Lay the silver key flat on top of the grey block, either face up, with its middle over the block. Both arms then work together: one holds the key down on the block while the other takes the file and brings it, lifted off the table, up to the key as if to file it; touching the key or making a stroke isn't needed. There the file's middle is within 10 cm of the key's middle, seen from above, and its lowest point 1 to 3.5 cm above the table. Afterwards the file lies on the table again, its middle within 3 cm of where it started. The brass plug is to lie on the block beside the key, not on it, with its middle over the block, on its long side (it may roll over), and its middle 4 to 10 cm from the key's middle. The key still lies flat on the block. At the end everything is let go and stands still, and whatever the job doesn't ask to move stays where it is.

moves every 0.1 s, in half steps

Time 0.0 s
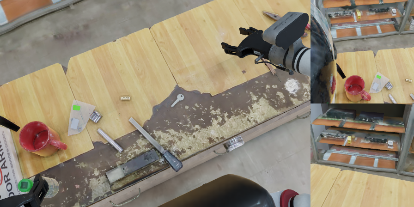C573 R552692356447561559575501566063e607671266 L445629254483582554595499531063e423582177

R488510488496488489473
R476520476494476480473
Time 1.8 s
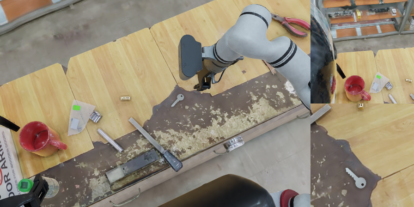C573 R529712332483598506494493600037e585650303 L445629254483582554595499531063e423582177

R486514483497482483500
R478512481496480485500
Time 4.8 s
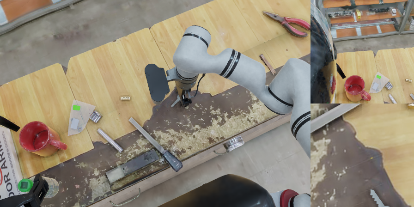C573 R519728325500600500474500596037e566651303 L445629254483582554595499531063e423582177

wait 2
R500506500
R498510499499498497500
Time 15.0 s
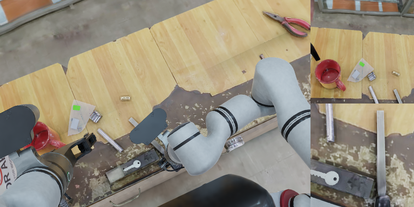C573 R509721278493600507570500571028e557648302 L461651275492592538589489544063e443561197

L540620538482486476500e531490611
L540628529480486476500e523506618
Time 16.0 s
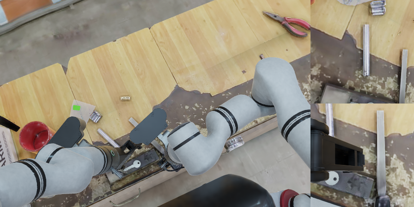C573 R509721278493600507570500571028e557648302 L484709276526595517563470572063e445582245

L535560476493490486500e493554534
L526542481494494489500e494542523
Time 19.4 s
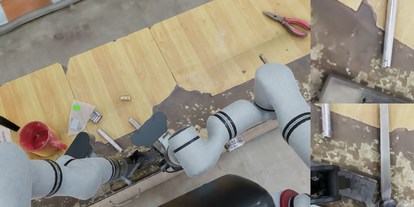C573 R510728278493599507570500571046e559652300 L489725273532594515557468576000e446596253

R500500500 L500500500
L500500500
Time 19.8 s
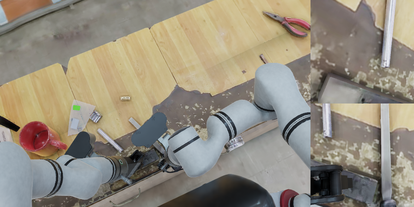C573 R509728278493599507570500571046e559652300 L489725273532594515557468576000e446596253

L498500499
L498502499
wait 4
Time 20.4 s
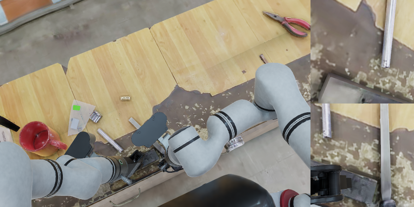C573 R509728278493599507570500571046e559652300 L489725273532594515557468576000e446596253

R500500500500500500460
R500502500500500500460
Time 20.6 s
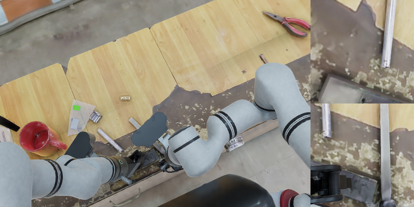C573 R509728278493599507570500571030e559652300 L489725273532594515557468576000e446596253

R500502500500500500467
R500500500500500500474
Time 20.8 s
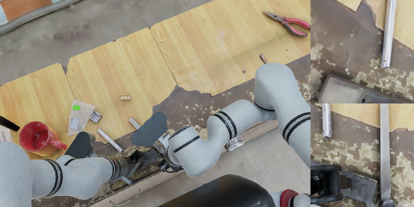C573 R509728278492599507570500571027e559652300 L489725273532594515557468576000e446596253

R500500500500500500474
R500500500500500500474
R502482501500496500490
R502464501500492500490
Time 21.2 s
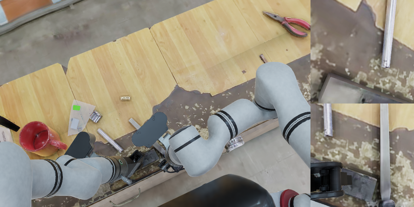C573 R510726278492600507569500573027e559651301 L489725273532594515557468576000e446596253

R500468504500478500490
R501484503500466500490
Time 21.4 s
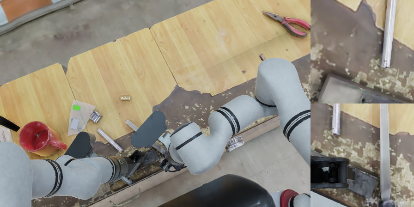C573 R510724278492600506563500577027e559649302 L489725273532594515557468576000e446596253

R501490503502464501490
R504490502502462501490
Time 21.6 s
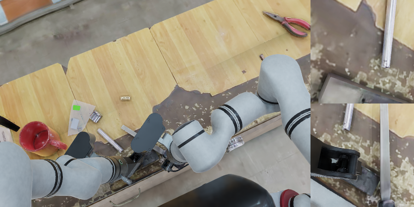C573 R510723278491599505549500587027e560647303 L489725273532594515557468576000e446596253

R505492502500462500490
R505496502500464500490
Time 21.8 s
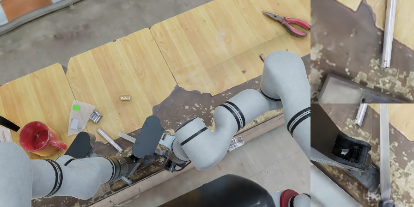C573 R511722278490599504536500593027e561646304 L489725273532594515557468576000e446596253

R505498502500464500490
R506498501500464500490
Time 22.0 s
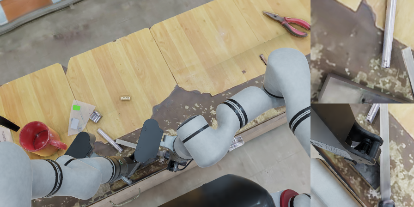C573 R511722278490599502523500597027e562644305 L489725273532594515557468576000e446596253

R507500503500464500490
R508500501500464500490
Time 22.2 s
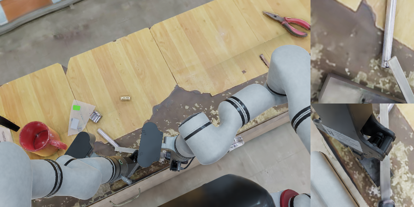C573 R512722279490599501512500599027e563643306 L489725273532594515557468576000e446596253

R505500502500480500490e511504501
Re503508497
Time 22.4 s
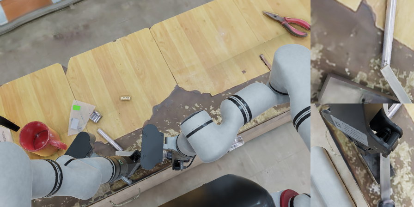C573 R513722279490599501503500600027e565643306 L489725273532594515557468576000e446596253

hold
hold
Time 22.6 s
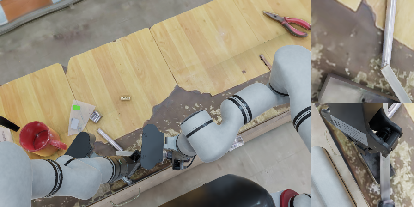C573 R513722279490599500504500600027e565644306 L489725273532594515557468576000e446596253

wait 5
R496498498500516500490
R493498497500532500490
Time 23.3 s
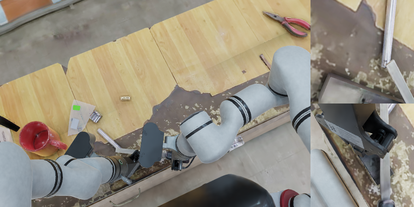C573 R512722279490599501512500599027e564645306 L489725273532594515557468576000e446596253

R490498498500536500490
R490498498500536500490
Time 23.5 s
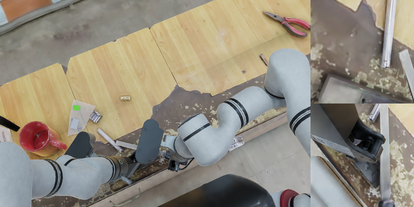C573 R511722279490599502526500597027e562646305 L489725273532594515557468576000e446596253

R492500499500536500490
R492502499500536500490
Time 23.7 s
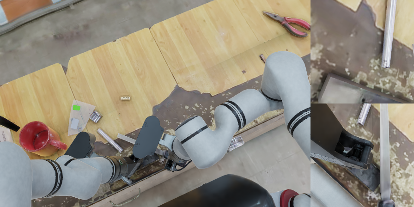C573 R511722278491599504539500592027e561647304 L489725273532594515557468576000e446596253

R494504499500536500490
R495506498500536500490
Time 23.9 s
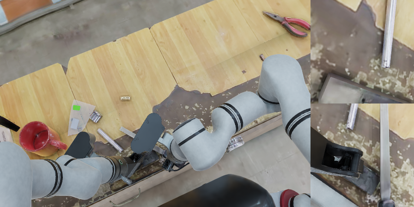C573 R510722279491599505551500586027e560648303 L489725273532594515557468576000e446596253

R496508498500536500490
R498508499500536500490
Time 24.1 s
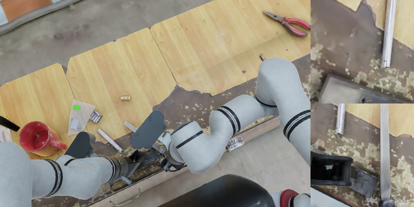C573 R510723278492599506563500578027e559650301 L489725273532594515557468576000e446596253

R498512499500524500490
R499514497500508500490e501518489
